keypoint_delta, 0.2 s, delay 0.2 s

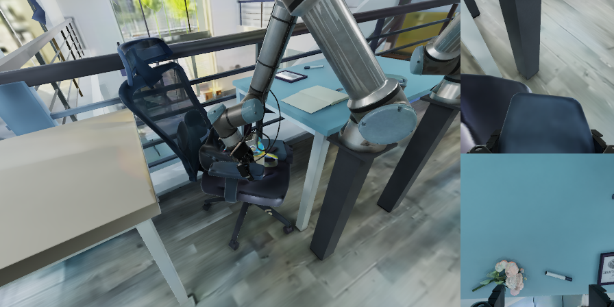R 863 35 1278, -23 89 40, -89 -2 -45, 87. L 57 605 661, 42 90 -10, -23 0 -97, 87. Camera 459, -4 60 80, 100 7 0

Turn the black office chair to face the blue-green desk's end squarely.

L492480502498500496501500505
